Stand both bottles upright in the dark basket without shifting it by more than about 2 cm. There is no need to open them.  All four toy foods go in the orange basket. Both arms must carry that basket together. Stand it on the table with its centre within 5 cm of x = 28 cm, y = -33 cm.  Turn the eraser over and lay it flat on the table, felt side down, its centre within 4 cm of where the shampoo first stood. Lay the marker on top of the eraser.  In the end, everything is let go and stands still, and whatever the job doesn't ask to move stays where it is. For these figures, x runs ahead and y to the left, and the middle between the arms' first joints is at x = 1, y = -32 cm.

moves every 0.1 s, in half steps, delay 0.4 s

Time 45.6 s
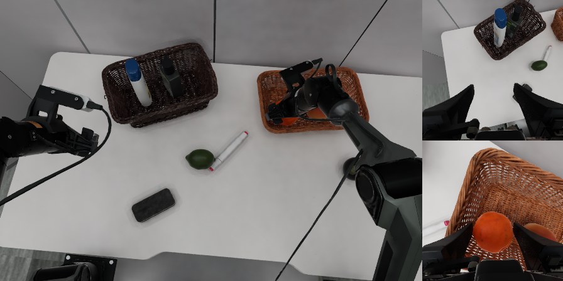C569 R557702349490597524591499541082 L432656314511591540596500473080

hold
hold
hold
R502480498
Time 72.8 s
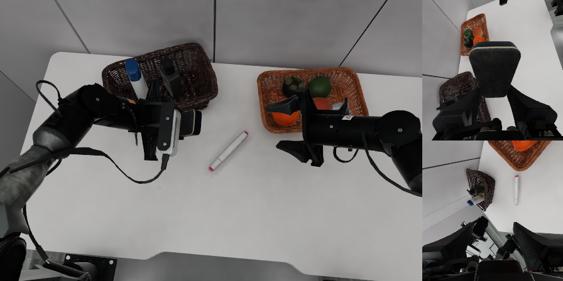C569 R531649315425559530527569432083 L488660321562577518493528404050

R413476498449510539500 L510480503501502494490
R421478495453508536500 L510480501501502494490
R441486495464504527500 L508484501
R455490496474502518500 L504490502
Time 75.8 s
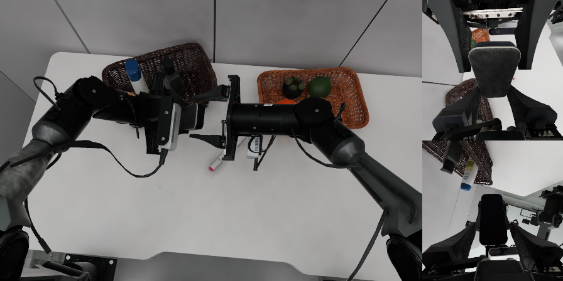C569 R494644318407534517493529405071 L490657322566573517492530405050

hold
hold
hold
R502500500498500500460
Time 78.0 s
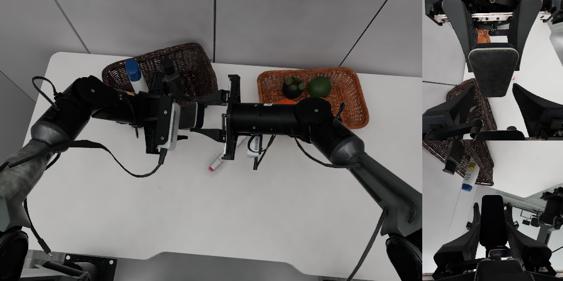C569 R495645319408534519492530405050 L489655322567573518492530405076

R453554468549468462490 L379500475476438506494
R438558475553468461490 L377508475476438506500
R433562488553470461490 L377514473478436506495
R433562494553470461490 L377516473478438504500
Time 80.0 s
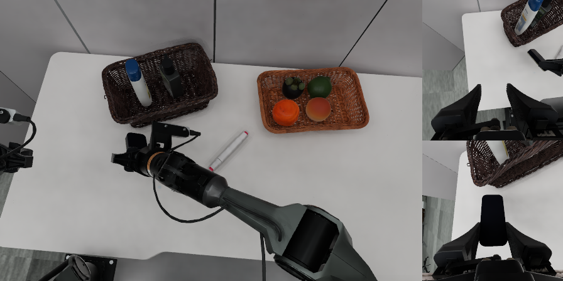C569 R456688310453579539588546512050 L402653302506594535599499487052

R478560502547474466490 L488502501
R486556503542478470490 L490502501
R490540505527486484490 L490502501
R492528505515492493490 L494500501
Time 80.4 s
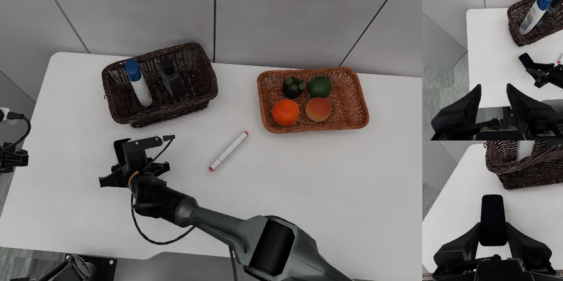C569 R449701309462576553591519537050 L401653302505594534599499489052

R492512505508496499490 L496500502
R492504503506496501490
R494502499504496500525
R494502499502496500525
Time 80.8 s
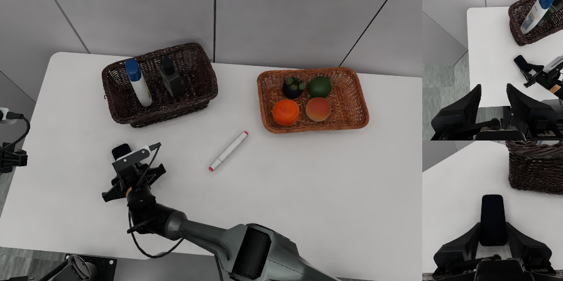C569 R448710309466571561588500548050 L400654302504594533599499490052

R496502496502496500521
R496500498
R496498498
R496498498
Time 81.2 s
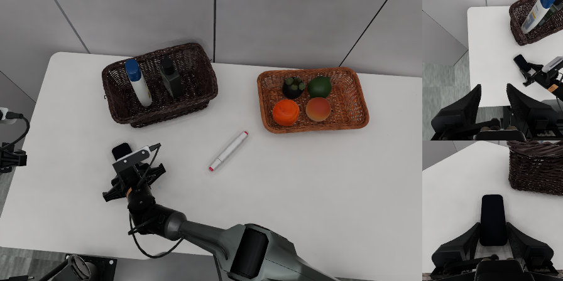C569 R448711310466570562588500547070 L400654302504594533599499490052

hold
hold
hold
hold
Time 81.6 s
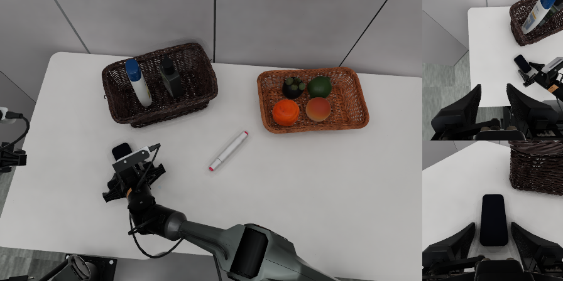C569 R448711310465570562588501548073 L400654302504594533600500490052

hold
R505486491
R511468485500502498500
R518422474498502498500
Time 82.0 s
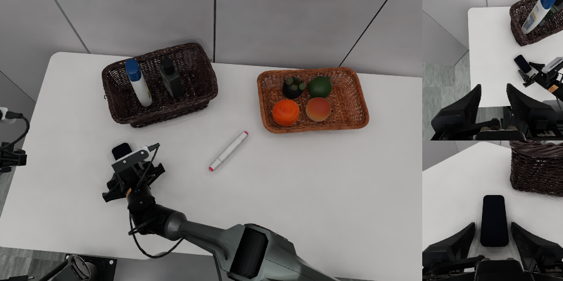C569 R447711310465570563587500549073 L400654302504594533600500490052

R521376468
R548354480494508501500
R574354495492514499500
R610394518488516497496 L516506503500504502500
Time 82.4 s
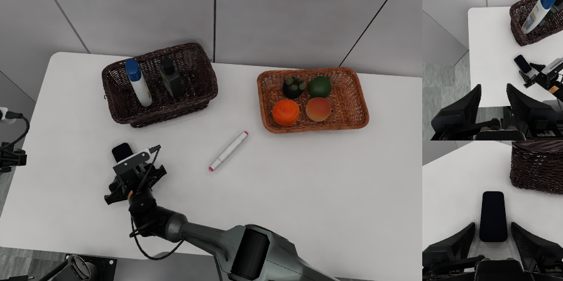C569 R449709307466571562587499550073 L400654302504594533600500490052

R636430534488516497500 L535512507498506502500
R655470552488516497495 L577528513496512502500
R658490558488514497500 L614542516496518502500
R652498557488514499500 L638550518496522500500
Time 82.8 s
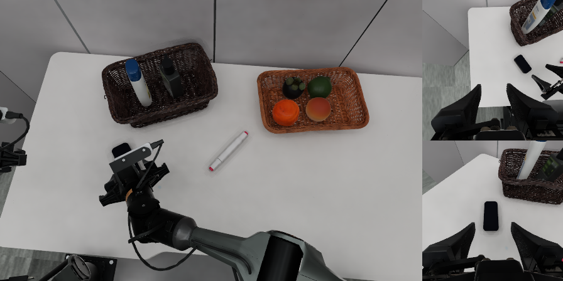C569 R457686304467573561588501547072 L400654302503594534600500490052

R649498555488512499500 L644554519496522502500
R647496553490512501500 L646554521496520502500
R647496553490512501500 L646554521496520502500
R647496555490512501494 L649556523494520503500
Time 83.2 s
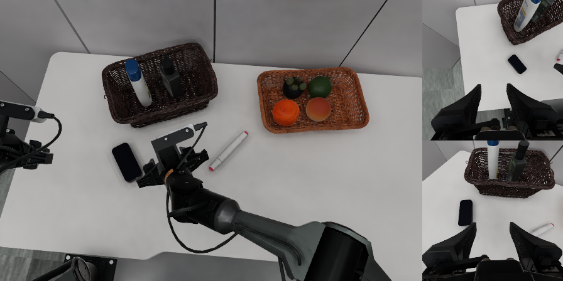C569 R484684312476578558592500539068 L416660306506595530598501480052

R647496555490512501494 L649558523494522503500
R649496555490512499494 L648558521494522503500
R649496555492512499500 L649554525496522502500
R651496553492512499500 L651550527496522500500
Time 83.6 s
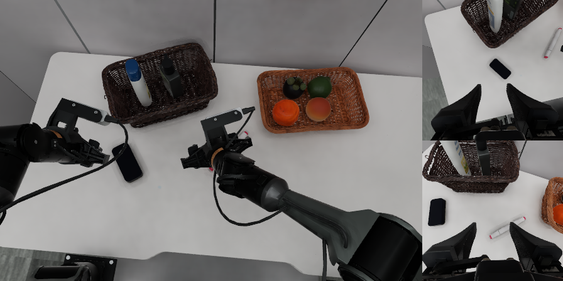C569 R509685321481582554595501532066 L441668310508596527594501467052

R651496553492512499500 L651550527496522500500
R651496553492512499500 L649550525496522502500
R651496551490512499500 L649550523496522502500
R649494553490512499494 L649548523496524502500
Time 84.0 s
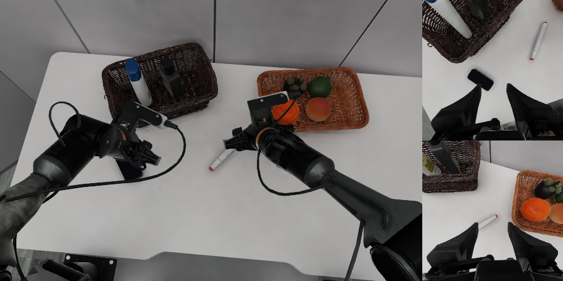C569 R534686330487586549597501525060 L466678313509597521589501455052

R649498553490510499494 L648548521496524502500
R649506551488510497495 L636544516494522503500
R649508549486510497500 L621542511494520505500
R649506547486512499500 L585530505494514505500
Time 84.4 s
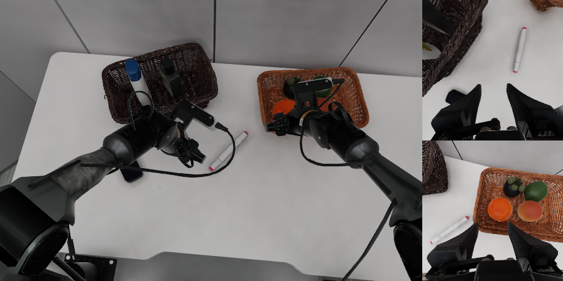C569 R560685338491589546598501518058 L491688318511598517582501443052

R651506547488512499500 L556520499494510503500
R636504542488510499495 L526508496496506502500
R624504539490508499495 L509500493
R587502526492506501500 L503498492
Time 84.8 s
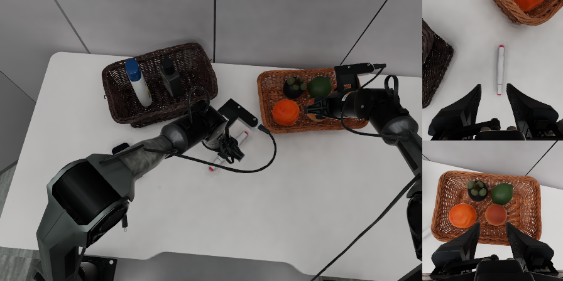C569 R585686347496592540599499512053 L512695322512598515575501434052

R558502517494504503500 L503498490
R529502507496502504500 L501498490
R508500503 L501498490
L501498492
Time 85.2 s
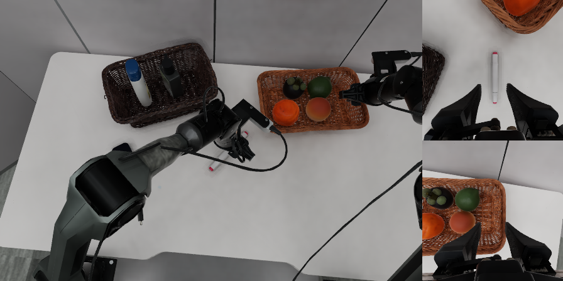C569 R607687354500594535600497506049 L515697323511598514574501433052

L501496494
R498498502 L502496498
R498498504
R500498502
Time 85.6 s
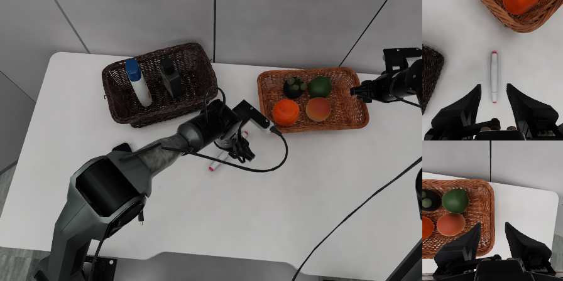C569 R610688354500594533600498505049 L515697322511599513574501433052

hold
hold
hold
hold
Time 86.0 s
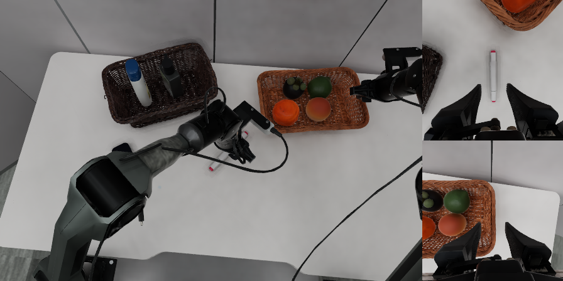C569 R610687355499594534600499506049 L515697322511599513574500432052

hold
hold
L500510502
L502522502
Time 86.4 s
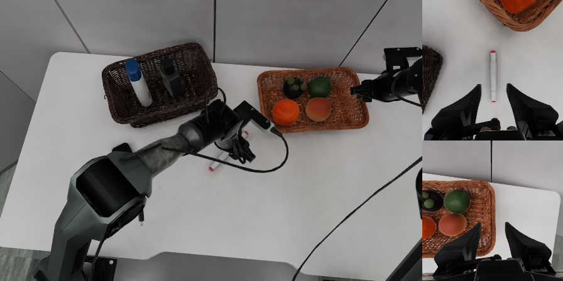C569 R610687355499594534600500505049 L516697322511599513574500432052

L503546506500502500500
L505572508
L503580506
L498578504
L496558502
L496542502
L496528502
L496520500
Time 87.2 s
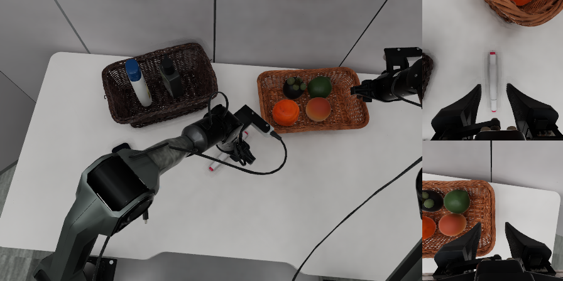C569 R610687355499594534600500505049 L517706323511599513573500432052

L494516501
L494514501
L494514501
L496514500
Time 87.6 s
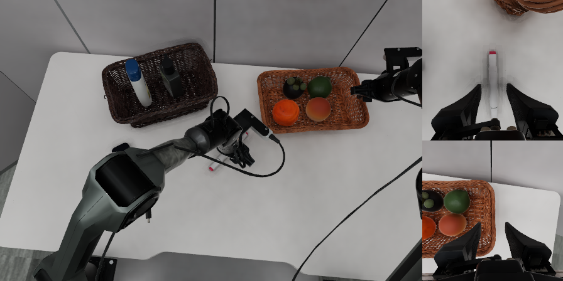C569 R610687355499594534600500505049 L517710323512598513573500431052

L496512498
L496508498
L498504498
hold
hold
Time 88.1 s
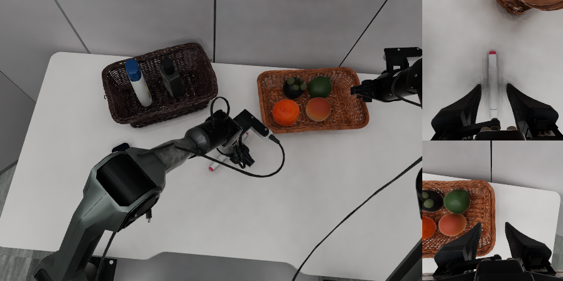C569 R610687355499594534600500505049 L517711323511599513573500431052

hold
L498500500500500500460
L500500500500500500460
L500500500500500500464
L500500500500500500483
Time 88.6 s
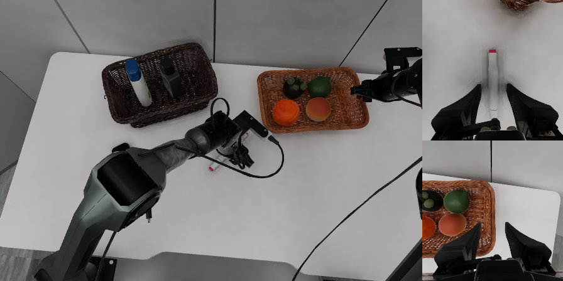C569 R610687355499594534600500505049 L517711323511599513573500431052

L500500500500500500486
L500500500500500500486
L500500500500500500486
L500486500
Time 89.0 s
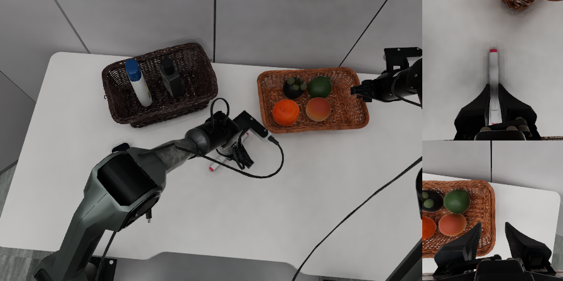C569 R610687355499594534600500505049 L517712323511599512573500431015

L500474500
L474440498500482500490
L449408496500462500490
L440412499500458498490
L438436502502462500490
L456468502502478502490
L474484500502490502490
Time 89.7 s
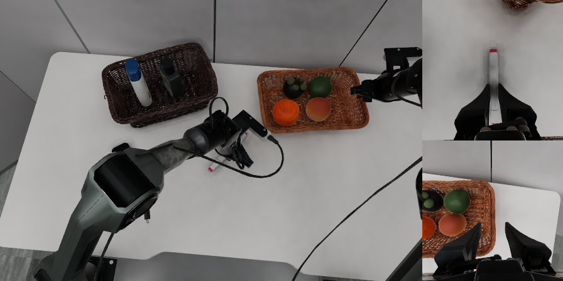C569 R610687355499594534600500505049 L514706322511599512578500437015

L488490503
L494488505
L497488506
L497486506
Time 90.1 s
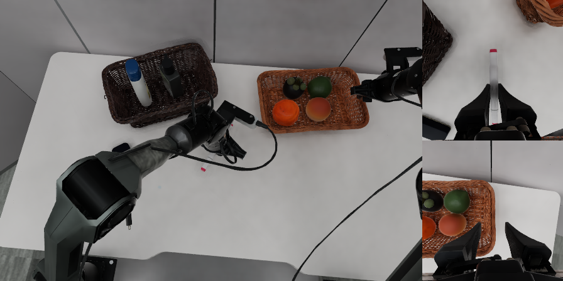C569 R610687355499594534600500505049 L507699322509599514587499450015

L496488504
L496494502
hold
hold
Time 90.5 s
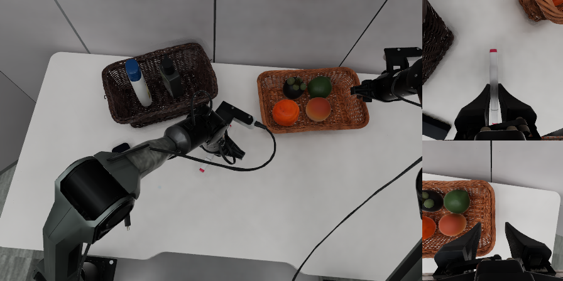C569 R610687355499594534600500505049 L507698322509599514587500450015

hold
hold
hold
L486496499498492500490
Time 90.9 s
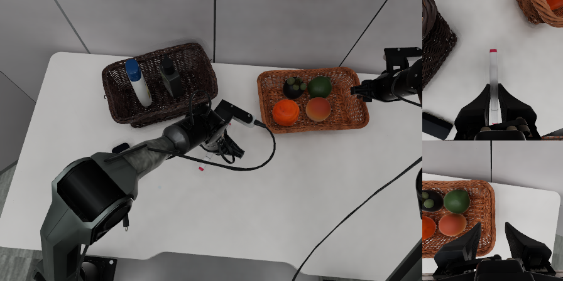C569 R610687355499594534600500505049 L506698322509598515587500450015

L470492497498484500490
L427488492498468500490
L392486487500454500490
L368488488500442500490
L360490488502438500490
L358490487502436498490
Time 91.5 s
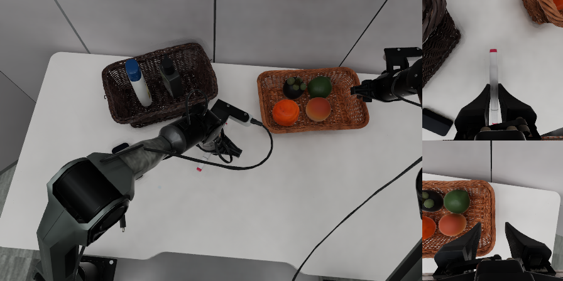C569 R610687355499594534600500505049 L501697321507599515590500457015

L358492487502436498490
L358496487500436498490
L358502487500436498490
L370524487500436500490
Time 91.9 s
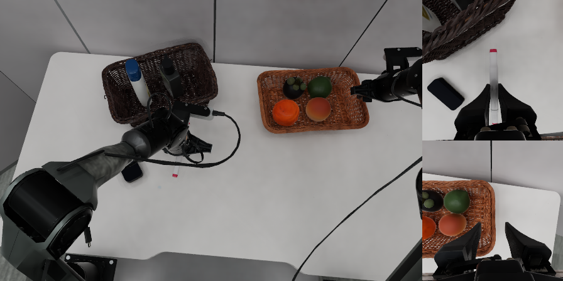C569 R610687355499594534600500505049 L478694318501599516600501490015

L383544488502438500490
L427558492502454500490
L464562497502470498490
L490554501500486498490
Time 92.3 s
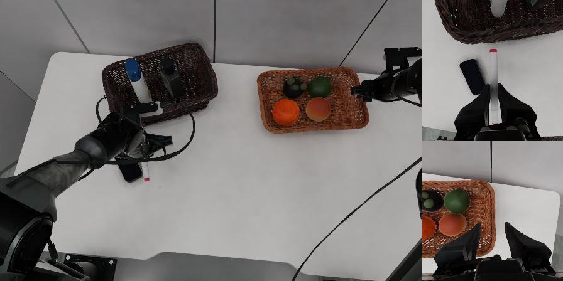C569 R610687355499594534600500505049 L454694316495599515596501528015

L500546502498494500490
L500532500
L500524498
L500518498498500500523
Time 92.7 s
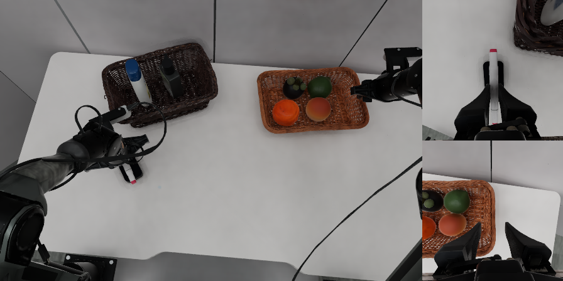C569 R610687355499594534600500505049 L444702315492599515588500548015

L502514496498500500523
L502512496498500500517
L499512494
L499512494
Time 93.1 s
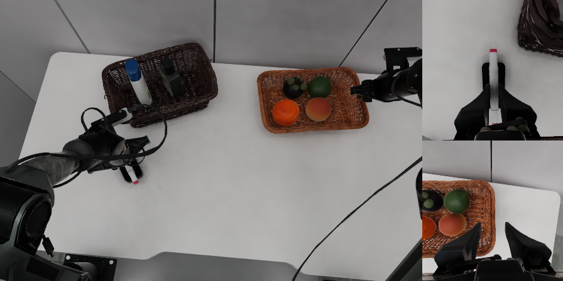C569 R610687355499594534600500505049 L444705315492598516587500549020

L499512494
L500510496
L500506496
hold
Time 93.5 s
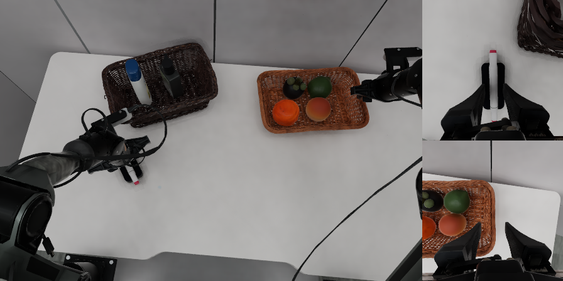C569 R610687355499594534600500505049 L444705315492598516587499549037

hold
hold
hold
L502482500
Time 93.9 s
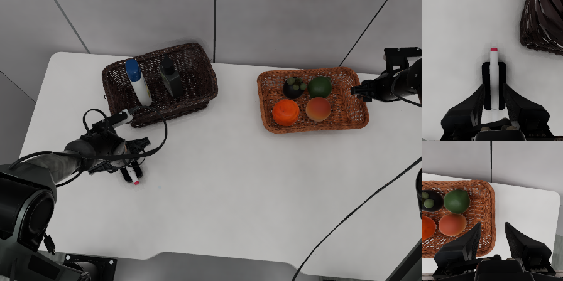C569 R610687355499594534600500505049 L444707315492599515587500549037

L504464498
L526426502504506496500
L551396510509510493500
L595406530515514487500
L626428543519516484500
L647456553520516482505
L654472557520516482505
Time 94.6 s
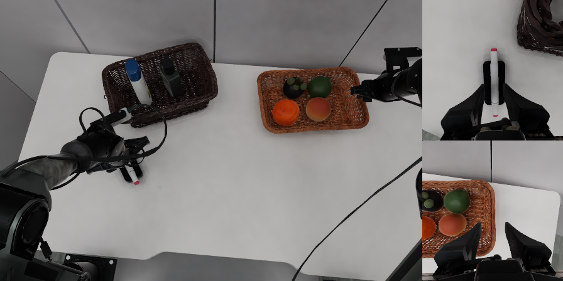C569 R610687355499594534600500505049 L447699315493598517588499547037

L654484559519514482500
L656486560519514482500
L656484562520516482500
L654482563522516482500
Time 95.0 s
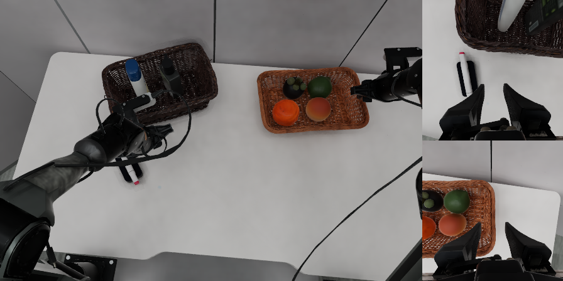C569 R610687355499594534600500505049 L468691323502596527592488537041

L654480563523516484505
L654480563523516484505
L656478560523518484500
L654478559520518482500
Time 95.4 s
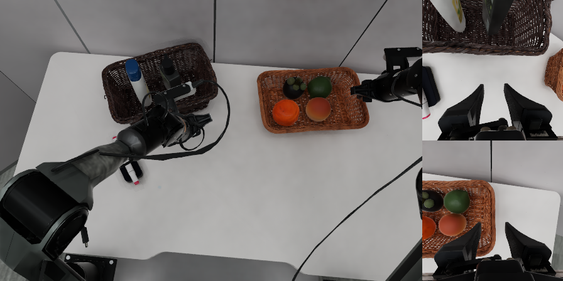C569 R610687355499594534600500505049 L492691332513593535593477528041

L641478554519516484500
L629478547519516486500
L595480532513512491500
L566484520509508493500
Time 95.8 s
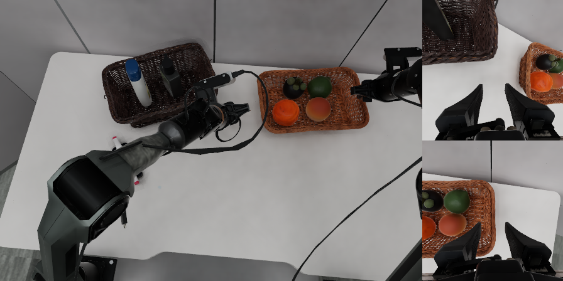C569 R610687355499594534600500505049 L517690342523587543593467516045

L533486509504504498500
L516486503
L510486499
L508484499
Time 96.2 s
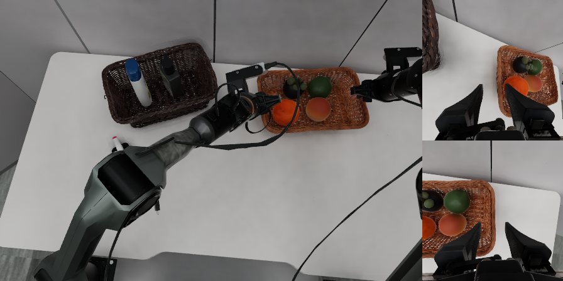C569 R610687355499594534600500505049 L534690349532581548591460508045

L510484497
L508488497
L506490497
L504494500
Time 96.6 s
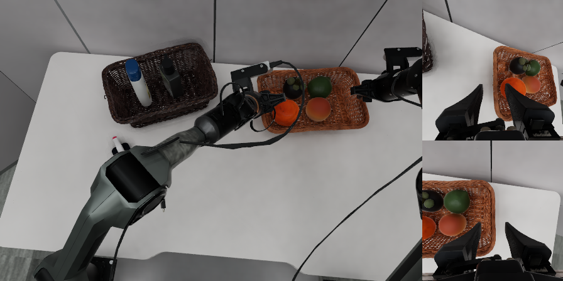C569 R610687355499594534600500505049 L535690350532581549591460507045

L502494500
hold
hold
hold
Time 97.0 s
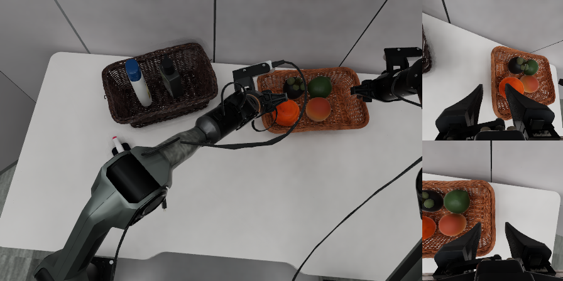C569 R610687355499594534600500505049 L536689350532581549591460506045

R499508506 L503506506
R497518512 L503516512
R496540518 L508536525
R492556525 L511558537
R492558527 L513562537
R490552527504498500500 L509558533
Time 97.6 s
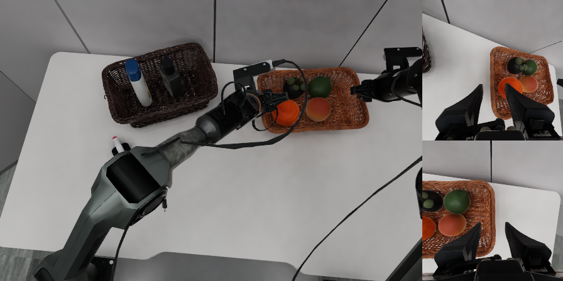C569 R610688355499594533600500505049 L537688350533581549591459506045

R490534521 L502542526
R491522517 L500528520
R493508513504500500460 L495518512500498500460
R493502509502500500460 L493512509500498500460
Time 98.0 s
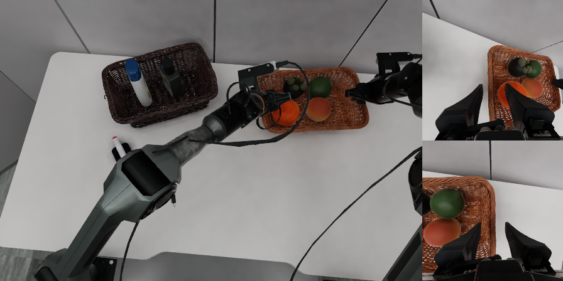C569 R610698358498595532600500505049 L540696354533581549591459505045

R493498509502500500466 L493510507500498500470
R491498507502498500485 L495506507500498500488
R491500507502496498486 L497506506500498500488
R490500505502496498486 L497506506500498500488
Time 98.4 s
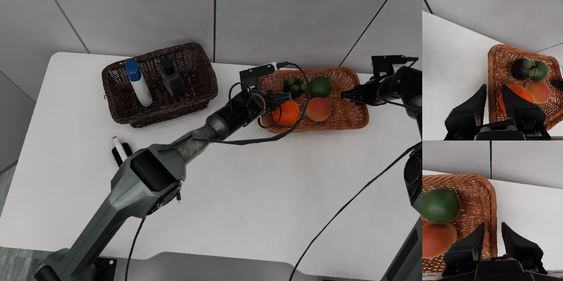C569 R610701359499594533600500505016 L540699356533581548591460506013

R492490503 L498494504
R492480501 L498484504
R491464485502502498490 L496466496502504500490
R489448467502506498490 L493450491502510500490
R489446463502506498490 L493444487502512500490
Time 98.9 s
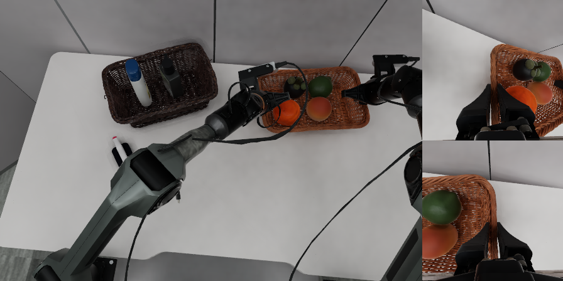C569 R610701359498594533600501503015 L540699356533581548591459506013

R495454470502506496490 L497436490504510498490
R503468484 L504440496506506495490
R505478491 L508450499508504495490
R508484495 L510456501508504495490
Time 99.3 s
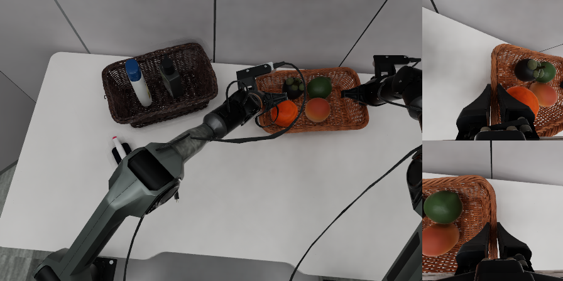C569 R608696355498595533600502501013 L538699355532583546592462506012

R508486497 L510456501506504495490
R510486499 L512456501507504493490
R510486499 L512456503507504493490
R510488499 L512458503508504495490
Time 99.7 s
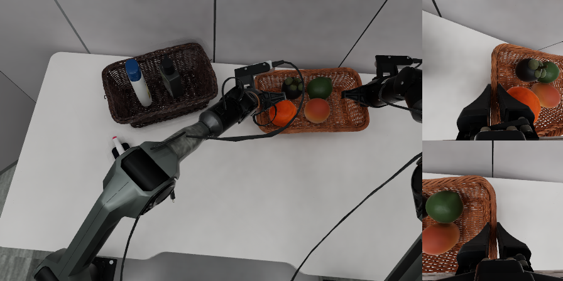C569 R607694354499595533600501499013 L537697354532583545592462504012

R510494499 L512464503506504495490
R508502497 L510472503504502496490
R506506497 L510478501504502496490
R506508497 L510480501
